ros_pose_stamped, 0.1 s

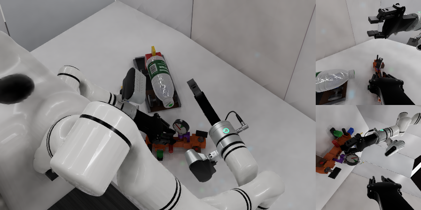R 405 -69 218, 42 91 -2, -35 18 92, 33. L 343 -51 59, 54 -55 -64, -72 -70 0, 18. Camera -194 -531 1012, 47 46 -75, 70 -71 0
right_pose: {position: {x: 0.4055, y: -0.0693, z: 0.2177}, orientation: {x: 0.011, y: 0.713, z: 0.641, w: 0.284}}
right_gripper: {position: 0.0329}
left_pose: {position: {x: 0.3432, y: -0.0515, z: 0.0595}, orientation: {x: 0.834, y: -0.354, z: 0.390, w: 0.163}}
left_gripper: {position: 0.0185}

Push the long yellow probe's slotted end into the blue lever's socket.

right_pose: {position: {x: 0.4055, y: -0.0693, z: 0.2176}, orientation: {x: 0.010, y: 0.713, z: 0.641, w: 0.285}}
right_gripper: {position: 0.0324}
left_pose: {position: {x: 0.3419, y: -0.0499, z: 0.0597}, orientation: {x: 0.834, y: -0.354, z: 0.390, w: 0.162}}
left_gripper: {position: 0.0229}
